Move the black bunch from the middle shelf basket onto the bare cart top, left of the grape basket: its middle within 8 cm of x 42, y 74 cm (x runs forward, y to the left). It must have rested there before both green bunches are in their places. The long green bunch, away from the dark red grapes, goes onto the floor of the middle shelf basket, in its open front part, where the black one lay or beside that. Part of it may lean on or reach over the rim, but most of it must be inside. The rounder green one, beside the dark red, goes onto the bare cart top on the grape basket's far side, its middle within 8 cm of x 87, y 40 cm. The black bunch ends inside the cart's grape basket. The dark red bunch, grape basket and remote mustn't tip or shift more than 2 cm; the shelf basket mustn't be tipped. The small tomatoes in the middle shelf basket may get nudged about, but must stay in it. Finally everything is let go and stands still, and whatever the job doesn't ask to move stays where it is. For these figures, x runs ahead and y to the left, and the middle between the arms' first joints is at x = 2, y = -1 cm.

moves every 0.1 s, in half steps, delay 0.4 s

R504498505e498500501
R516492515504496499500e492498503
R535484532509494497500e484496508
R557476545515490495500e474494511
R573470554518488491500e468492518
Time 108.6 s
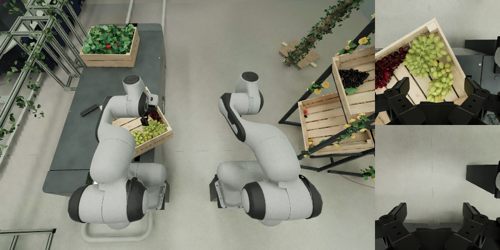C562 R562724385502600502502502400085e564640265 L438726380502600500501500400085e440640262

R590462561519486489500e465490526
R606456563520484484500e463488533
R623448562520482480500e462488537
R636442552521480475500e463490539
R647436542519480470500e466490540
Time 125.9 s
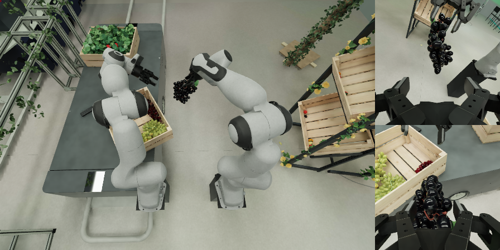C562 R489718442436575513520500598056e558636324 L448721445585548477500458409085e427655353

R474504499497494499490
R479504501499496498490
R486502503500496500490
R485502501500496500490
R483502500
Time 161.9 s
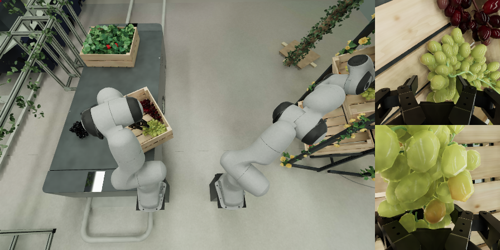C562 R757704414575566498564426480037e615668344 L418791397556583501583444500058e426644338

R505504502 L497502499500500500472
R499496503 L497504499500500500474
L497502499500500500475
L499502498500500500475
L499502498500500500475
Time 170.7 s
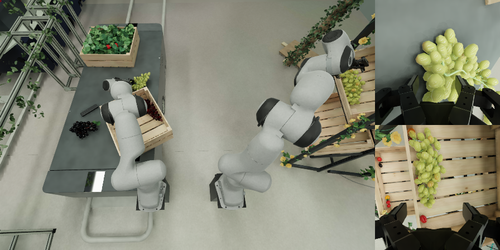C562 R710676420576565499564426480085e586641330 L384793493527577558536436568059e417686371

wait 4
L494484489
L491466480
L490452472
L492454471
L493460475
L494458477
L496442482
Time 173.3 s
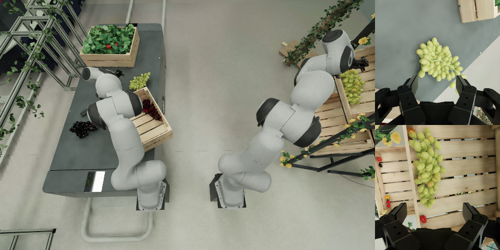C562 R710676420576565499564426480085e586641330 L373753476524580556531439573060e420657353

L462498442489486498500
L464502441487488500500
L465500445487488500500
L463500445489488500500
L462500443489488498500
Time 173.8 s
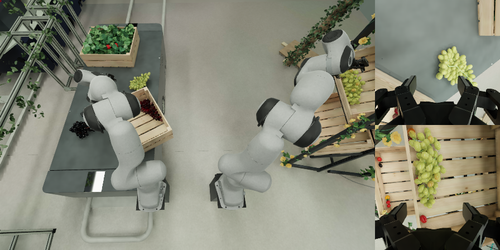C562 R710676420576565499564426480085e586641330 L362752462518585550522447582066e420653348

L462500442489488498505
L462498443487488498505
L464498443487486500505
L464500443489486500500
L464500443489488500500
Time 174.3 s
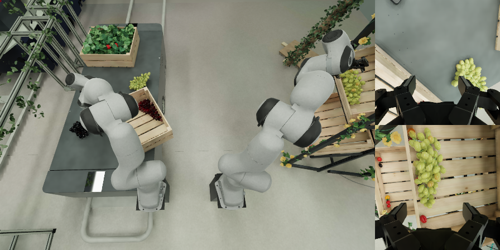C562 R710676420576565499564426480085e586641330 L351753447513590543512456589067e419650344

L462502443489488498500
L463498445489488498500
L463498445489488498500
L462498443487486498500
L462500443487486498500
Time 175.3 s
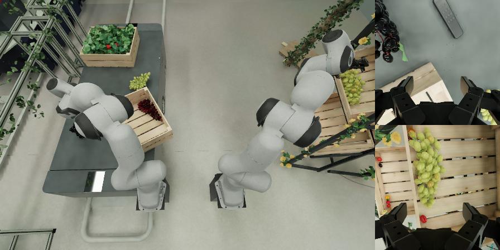C562 R710676420576565499564426480085e586641330 L330753419505597525490476597074e416648339

L461500446487486500500
L467502450489488498500
L470500460490490497500
L475500467493492498500
L489500483
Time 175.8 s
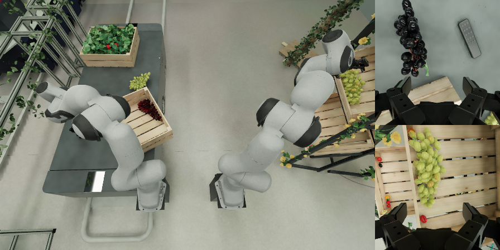C562 R710676420576565499564426480085e586641330 L319754405503599516479485597080e414648339

L493500486497496499505
L489500483496496499505
L486498480496496499500
L490498484
L493500488497496499500
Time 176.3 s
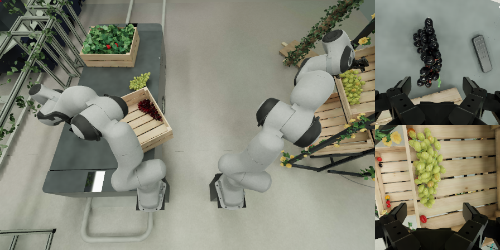C562 R710676420576565499564426480085e586641330 L313754397503600509473492596081e411650340

L493500486
L493500488497496499500
L494498489
L497500492
hold
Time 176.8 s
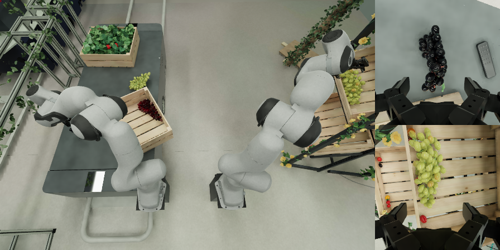C562 R710676420576565499564426480085e586641330 L310754393502600507470494595085e410650340

hold
hold
L497524497498498501500
L492550496
L491568499499498504500
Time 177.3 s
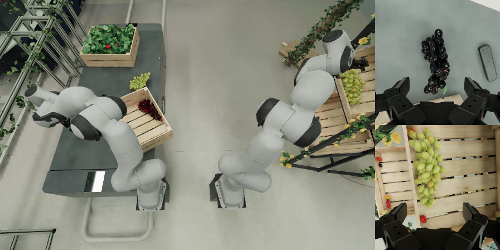C562 R710676420576565499564426480085e586641330 L309754391502600506469495595085e410651341

L494566502
L499554503
L499552503
L498544505
L499534504
L499514504
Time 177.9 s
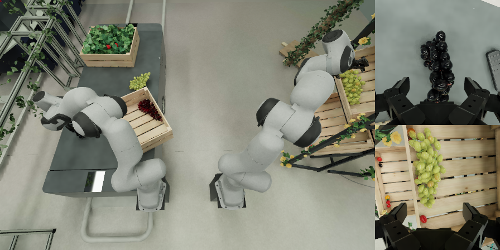C562 R710676420576565499564426480085e586641330 L308767391501600504468496595085e408656345

hold
L498496501502500499460
L500498500502500499460
L502500499502500499460
L503500501502500499460
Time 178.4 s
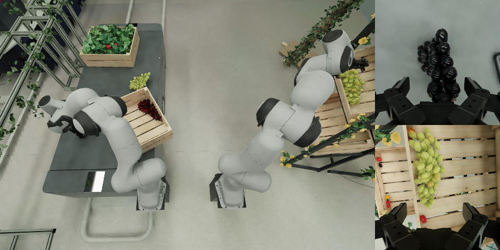C562 R710676420576565499564426480085e586641330 L308776391500600505468496595085e406659348

L501500502500500500460
L499500498500500500460
L499500498500500500460
L499500498500500500460
L499500498500500500460
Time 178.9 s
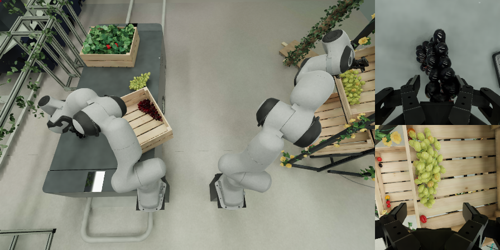C562 R710676420576565499564426480085e586641330 L308776392501600506468495595051e405659348

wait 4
L500478500
L500458500
L504436501
L509430501
L511420502
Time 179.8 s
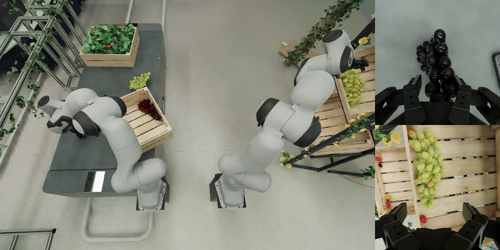C562 R710676420576565499564426480085e586641330 L308775391501600506468495595048e406658347

L515410501
L517402500
L517404500
L515408501
L515406501
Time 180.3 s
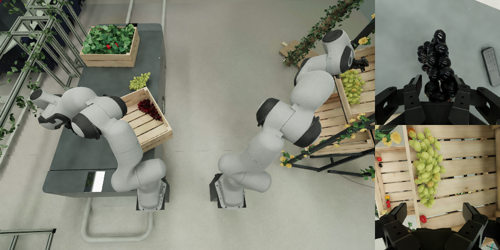C562 R710676420576565499564426480085e586641330 L309759392501600506468494595047e410652342

L508444499
L504482499
L498510501
L498502505
L499494504
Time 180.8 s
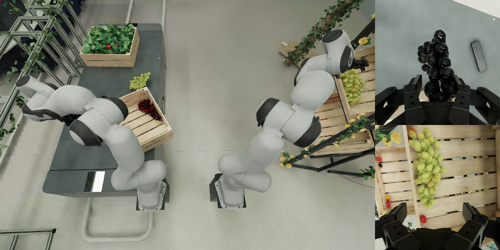C562 R710676420576565499564426480085e586641330 L313735392501600506468494595047e415644333

L501496502
hold
hold
hold
L530498500490502495490
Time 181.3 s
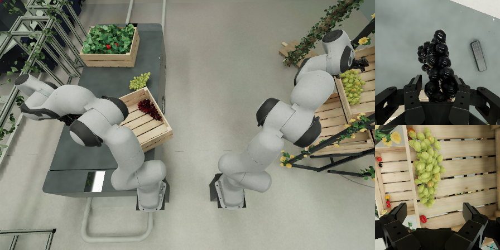C562 R710676420576565499564426480085e586641330 L313734392501600506468495595047e415644332

L559500500479502490490
L573496501472504489490
L566496499475504490490
L561498493475502490490
L563500496475502490490
L566500499475504490490
L564500500475504490490
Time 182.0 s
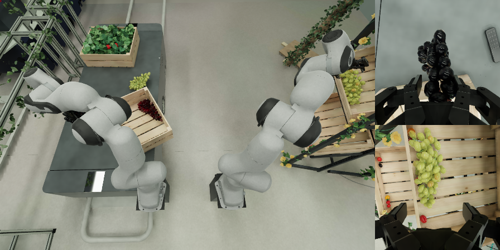C562 R710676420576565499564426480085e586641330 L325734392508599492471510595047e418644333

L563502498476504492490
L563502498478504491490
L563502498480502492490
L563502498480502492490
L563504498481504494490
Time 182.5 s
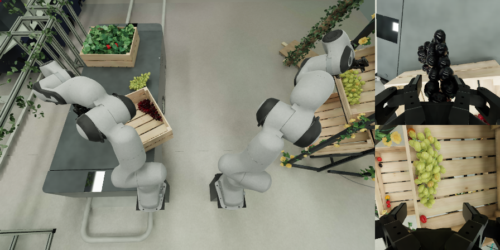C562 R710676420576565499564426480085e586641330 L342734391517594470476533591047e421645337

L564508500483504494490
L563510498485502495490
L563510496485500495490
L565510498487502494490
L566510499487502494490
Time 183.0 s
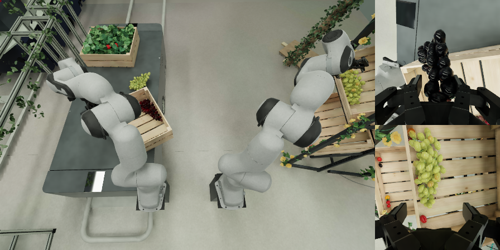C562 R710676420576565499564426480085e586641330 L360735391523586453481551584047e425645339

L566510499487502494490
L566510499487502494490
L564514500487502494490
L562520501487502494490
L556534501488500496490
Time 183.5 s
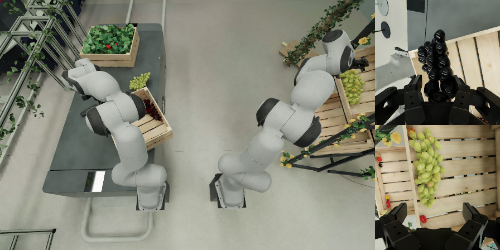C562 R710676420576565499564426480085e586641330 L377737391527577443486562577047e429646341

L549544501490500497490
L534556500492500496490
L523562500
L511568500
L504570501500502500490
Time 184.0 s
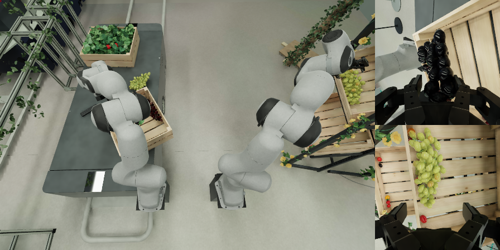C562 R710676420576565499564426480085e586641330 L394743391529569434490571570047e432648344

L498570501
L498570501
L500570500
L500568500
L498552501
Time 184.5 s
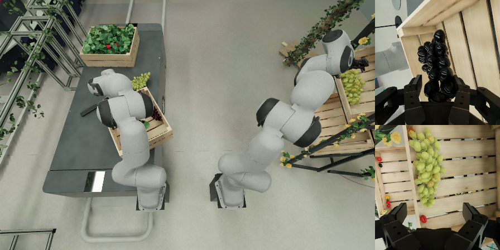C562 R710676420576565499564426480085e586641330 L398759391530567432491573568047e434652351

L498536501
L499524503
L499528503
L500522500
L500512500
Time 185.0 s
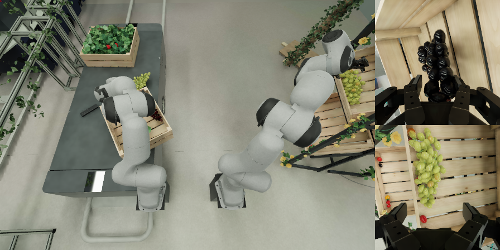C562 R710676420576565499564426480085e586641330 L398775390530567432492573568047e434659357

L498514505
L493520511
L490526514500500500514
L488530519
L487530522503500501525
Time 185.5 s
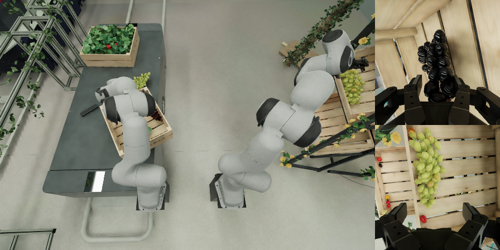C562 R710676420576565499564426480085e586641330 L398778391530567432492573568047e433661359

L491526516502500499519
L492506518499500498524
L487494524500500500515
L487482528500500500513
L487478528500500500506
